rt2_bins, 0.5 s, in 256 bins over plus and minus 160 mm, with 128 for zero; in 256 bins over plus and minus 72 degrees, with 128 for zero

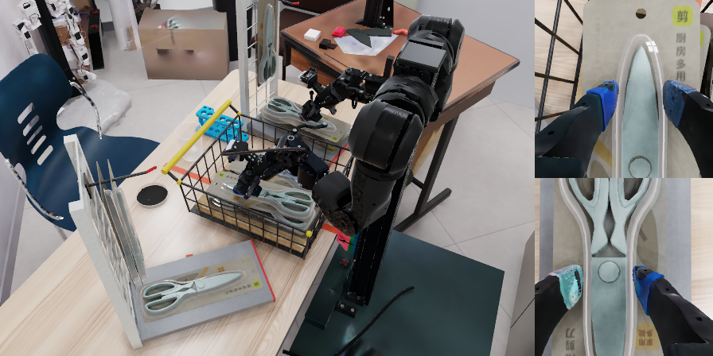R 311 -286 90, 60 -8 -80, -13 -99 0, 38. L 333 66 107, 62 11 -78, 17 -99 0, 34. Camera -96 742 965, 32 -62 -72, -89 -46 0

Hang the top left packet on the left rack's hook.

0 128 128 128 128 128 128 216 127 128 157 128 127 127 216
